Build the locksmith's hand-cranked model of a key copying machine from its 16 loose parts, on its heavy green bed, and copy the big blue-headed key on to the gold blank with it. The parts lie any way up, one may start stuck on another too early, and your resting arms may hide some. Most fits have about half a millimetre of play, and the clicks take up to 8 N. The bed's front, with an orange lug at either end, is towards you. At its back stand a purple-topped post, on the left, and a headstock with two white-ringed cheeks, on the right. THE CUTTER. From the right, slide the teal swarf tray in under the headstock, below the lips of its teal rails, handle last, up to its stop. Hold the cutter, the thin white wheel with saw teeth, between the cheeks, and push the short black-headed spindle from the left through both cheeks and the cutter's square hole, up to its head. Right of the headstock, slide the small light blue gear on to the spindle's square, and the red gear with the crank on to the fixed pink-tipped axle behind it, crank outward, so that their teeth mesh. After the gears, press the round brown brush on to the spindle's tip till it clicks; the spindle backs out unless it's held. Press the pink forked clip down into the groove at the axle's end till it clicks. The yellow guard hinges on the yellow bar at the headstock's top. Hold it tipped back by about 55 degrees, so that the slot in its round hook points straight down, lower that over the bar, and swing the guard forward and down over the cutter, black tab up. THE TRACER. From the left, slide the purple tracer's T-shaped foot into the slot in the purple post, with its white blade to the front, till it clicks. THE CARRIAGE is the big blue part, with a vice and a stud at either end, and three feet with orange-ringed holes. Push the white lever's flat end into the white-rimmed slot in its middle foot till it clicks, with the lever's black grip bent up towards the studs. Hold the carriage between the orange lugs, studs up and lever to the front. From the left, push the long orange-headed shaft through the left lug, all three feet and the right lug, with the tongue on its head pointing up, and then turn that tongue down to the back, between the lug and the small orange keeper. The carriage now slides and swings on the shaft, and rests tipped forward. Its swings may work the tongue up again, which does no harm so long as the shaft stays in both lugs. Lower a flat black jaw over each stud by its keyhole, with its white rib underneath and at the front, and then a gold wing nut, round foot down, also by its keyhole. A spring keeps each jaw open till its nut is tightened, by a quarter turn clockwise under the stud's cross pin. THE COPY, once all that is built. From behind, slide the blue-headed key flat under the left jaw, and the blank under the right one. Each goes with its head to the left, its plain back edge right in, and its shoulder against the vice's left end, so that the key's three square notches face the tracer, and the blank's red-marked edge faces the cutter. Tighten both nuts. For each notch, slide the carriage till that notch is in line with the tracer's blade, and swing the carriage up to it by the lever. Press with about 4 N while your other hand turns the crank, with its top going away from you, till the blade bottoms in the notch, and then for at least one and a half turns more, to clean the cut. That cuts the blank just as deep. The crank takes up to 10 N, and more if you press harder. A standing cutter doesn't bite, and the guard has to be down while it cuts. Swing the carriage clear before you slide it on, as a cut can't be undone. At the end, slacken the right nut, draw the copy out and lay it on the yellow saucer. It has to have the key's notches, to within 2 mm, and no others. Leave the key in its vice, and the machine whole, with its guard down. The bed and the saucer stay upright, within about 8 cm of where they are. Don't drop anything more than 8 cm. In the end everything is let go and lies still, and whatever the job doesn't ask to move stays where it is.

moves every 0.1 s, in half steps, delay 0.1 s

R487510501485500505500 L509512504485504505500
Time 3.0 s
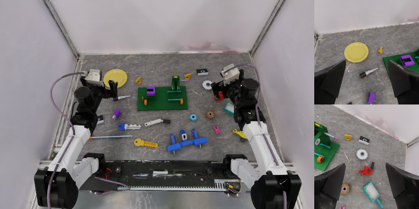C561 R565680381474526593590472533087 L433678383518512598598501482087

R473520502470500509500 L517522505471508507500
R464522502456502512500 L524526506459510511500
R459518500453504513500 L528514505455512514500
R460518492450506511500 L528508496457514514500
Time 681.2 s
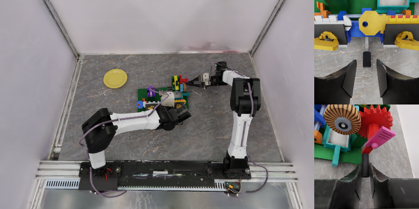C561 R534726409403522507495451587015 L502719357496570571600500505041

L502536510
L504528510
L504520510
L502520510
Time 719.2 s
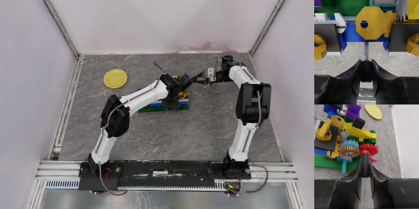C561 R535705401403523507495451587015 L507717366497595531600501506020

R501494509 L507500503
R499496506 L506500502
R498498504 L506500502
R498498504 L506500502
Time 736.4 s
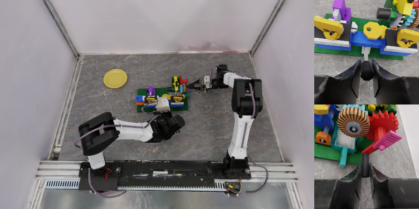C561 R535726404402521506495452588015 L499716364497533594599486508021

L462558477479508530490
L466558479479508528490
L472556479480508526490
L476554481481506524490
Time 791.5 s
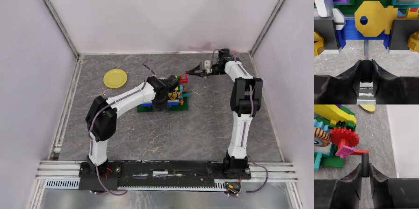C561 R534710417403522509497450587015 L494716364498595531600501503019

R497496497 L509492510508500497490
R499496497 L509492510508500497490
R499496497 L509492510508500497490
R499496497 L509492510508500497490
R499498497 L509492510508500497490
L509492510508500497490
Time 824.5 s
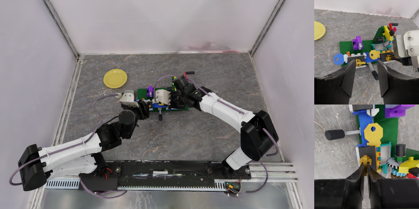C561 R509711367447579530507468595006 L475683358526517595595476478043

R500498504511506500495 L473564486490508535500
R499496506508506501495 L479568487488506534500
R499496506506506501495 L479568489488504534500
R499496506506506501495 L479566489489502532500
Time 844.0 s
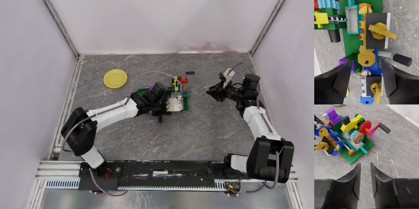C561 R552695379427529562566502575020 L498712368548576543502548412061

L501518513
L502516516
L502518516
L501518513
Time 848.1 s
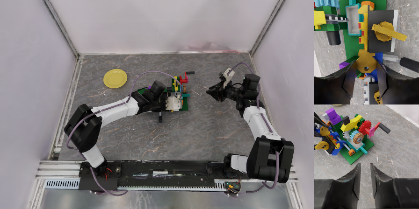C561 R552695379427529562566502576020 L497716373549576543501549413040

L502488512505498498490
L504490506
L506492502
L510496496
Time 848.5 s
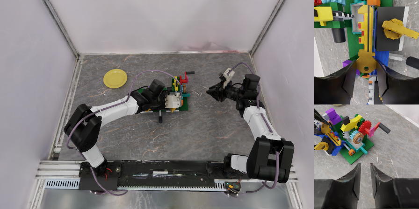C561 R552695379427529562566502576020 L496715375548575546502551414040

L509496493
L510498491
L508500492
L508500492
L505500493
L504500495
L504500495
L504500495
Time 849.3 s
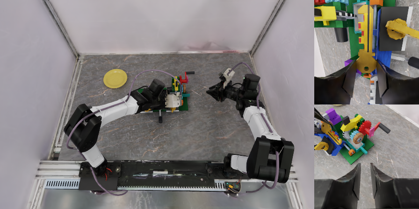C561 R552695379427529562566502576020 L496714376548574547503552415040

L504500495
L502502496
hold
hold
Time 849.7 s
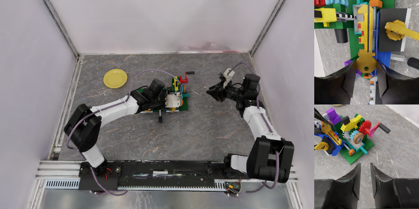C561 R552695379427529562566502576020 L497714375549574546503552414040

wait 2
L499480493
L497458488499498502490
L478434501496490500490
L457418514494482498490
L429430533491472496490
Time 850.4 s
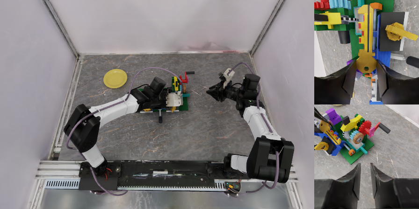C561 R552695379427529562566502576020 L498709375549574545502551414040

L411454545489466495490
L398480550484462496490
L424496531486472498490
L430496527486474496490
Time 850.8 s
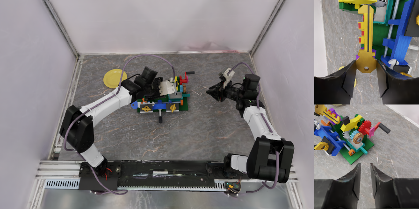C561 R552695379427529562566502576020 L487701383544574550516549414040

L432492528485474494490
L420492535485468494490
L430496531487472495490
L427500528486472496490
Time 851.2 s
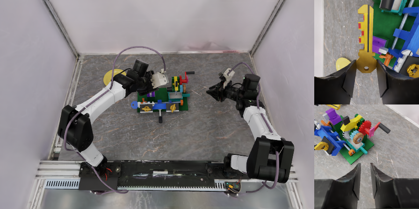C561 R552695379427529562566502576020 L477698389540575553528545415040

L428508522483472495490
L415508527481468494490
L427508523484472496490
L425510518484472496490
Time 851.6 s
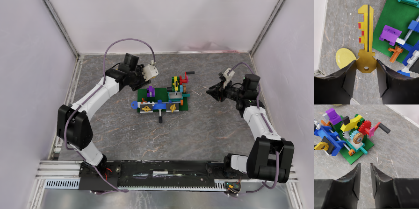C561 R552695379427529562566502576020 L467696395535576555540541418040

L427510513483474493490
L413506515482470490490
L427508514486474492490
L424506511485472494490
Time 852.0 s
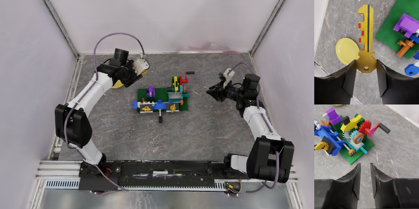C561 R552695379427529562566502576020 L456695399530577556551537422040

L426508506484472491490
L416506508482468490490
L429508504486474492490
L421512506484468491490
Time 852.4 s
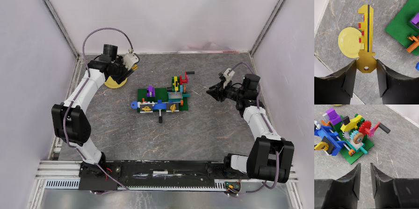C561 R552695379427529562566502576020 L445693402525578557562532429040

L425518503483464489490
L436518503484466487490
L441528512484458487490
L454540515482454486490
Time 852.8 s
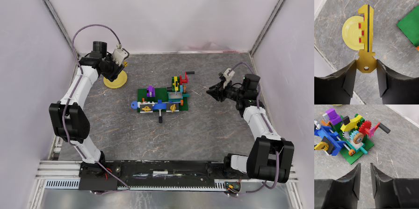C561 R552695379427529562566502576020 L434693404520579558574527438040

L472556525483448484490
L478566527482444486490
L476570531484438487490
L477564538488436486490
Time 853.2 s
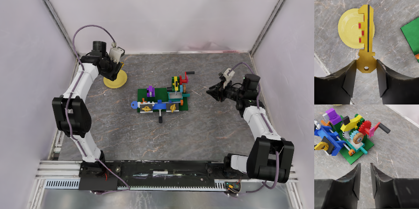C561 R552695379427529562566502576020 L432701407515583554586516452040

L478560543493434486490
L479560543495434487490
L479562543496434490490
L479564543498434490490
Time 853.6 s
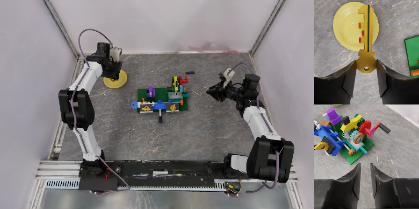C561 R552695379427529562566502576020 L431710413507585552597507475040

L479568543499434491490
L477568540501436492490
L478550532502450496490
L475544524503462499490
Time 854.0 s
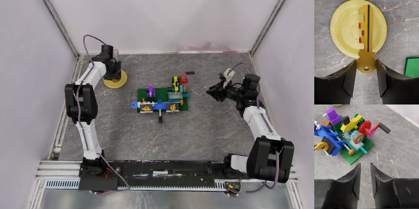C561 R552695379427529562566502576020 L430720418499587550600501501040

L474536520504470502490
L472534519506476502490
L473536512503480503490
L474542504498484504490
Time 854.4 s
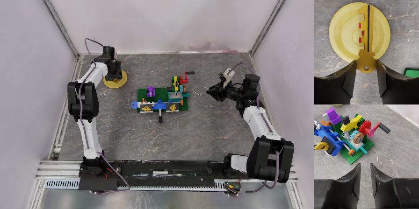C561 R552695379427529562566502576020 L430724421496586551599499511040

L475544498496488505490
L473546493496490505490
L473542491496490505490
L471544486493490506490
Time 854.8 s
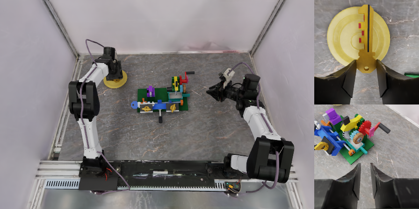C561 R552695379427529562566502576020 L430726423495585553599498513040

L471546486493490506490
L469550485493490506490
L470550483491490505490
L470544483491490505490
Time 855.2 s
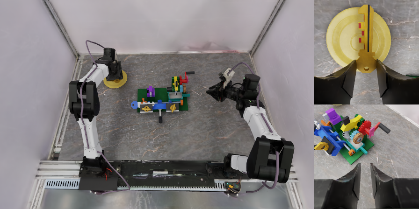C561 R552695379427529562566502576020 L430728423495585553599497513040

L472536484493490506490
L474532485493490506490
L475532483493492506490
L477528484493492506490
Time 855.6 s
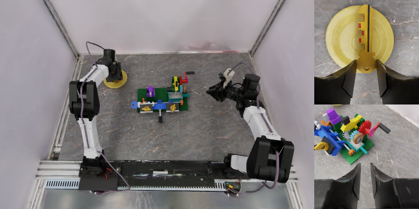C561 R552695379427529562566502576021 L429730423494585552599498514040

L481520490494494504490
L491510496
hold
hold
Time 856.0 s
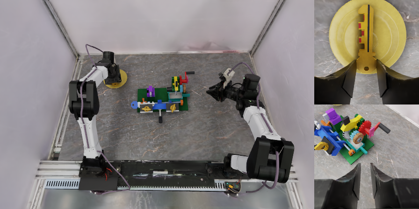C561 R552695379427529562566502576021 L426733421491586549599500517040

L504494502
L504496502
L504496502
L504496502
L504494502
L504496502
L504496502
L502496501
L502496501500500500514
L502496501500500500508
L502496501502500501508
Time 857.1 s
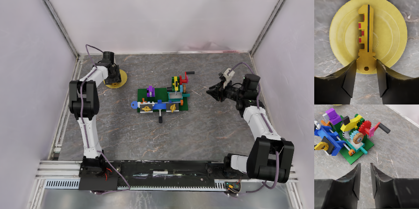C561 R552695379427529562566502576021 L425733421491586549598501517044

L499496502
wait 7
L503476499
L506456496497502501500
L505424489
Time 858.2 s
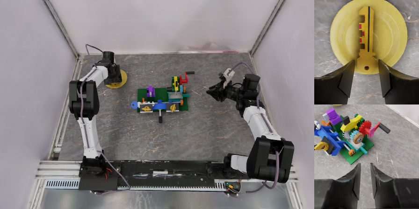C561 R552695379427529562566502576021 L425733421490587549598501518048

L504392484
L504380465
L505376448500500500500
L505392443
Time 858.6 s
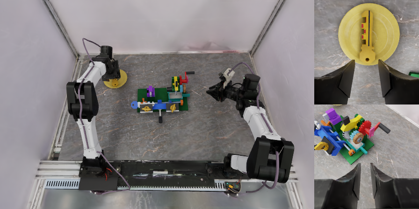C561 R552695379427529562566502576021 L425721420490587549598501518048

L505412448
L507438457498502499500
L507452464
L507466473
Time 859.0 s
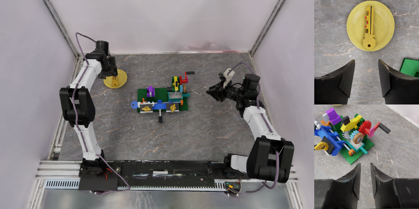C561 R552695379427529562566502576021 L425709414490586550598501518048

L509474480
L510480487
L508484491
L508482491
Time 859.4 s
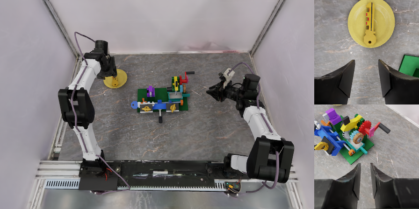C561 R552695379427529562566502576021 L425707412490586549598501518048

L508482492
L509482493
L508486497
L504490500
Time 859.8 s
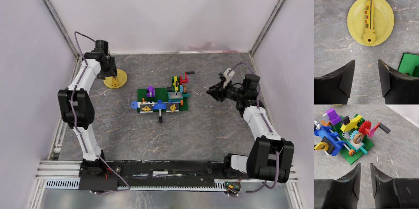C561 R552695379427529562566502576021 L425706411490587549598501517048

L501496503
hold
hold
L499504502
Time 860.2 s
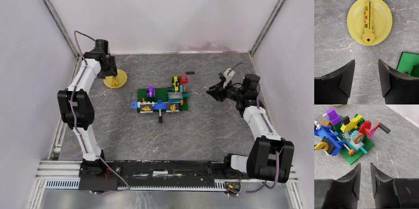C561 R552695379427529562566502576021 L426705411490586550599501517048

L499504502
L499504502
L499504502
L499504502
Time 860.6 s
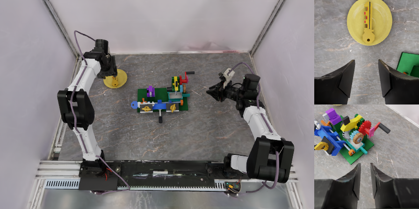C561 R552695379427529562566502576021 L426705411490586550599501517048

L499504502
L499504502
L500504500
L500506500
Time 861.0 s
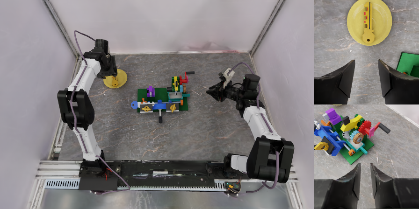C561 R552695379427529562566502576021 L426705411490586550599501517048

L500504500
L500504500
L500504500
L500504500
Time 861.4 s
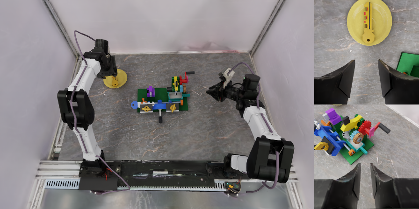C561 R552695379427529562566502576021 L426705411490586550599501517048

L500504500
L500504500
L500504500
L500504500
done
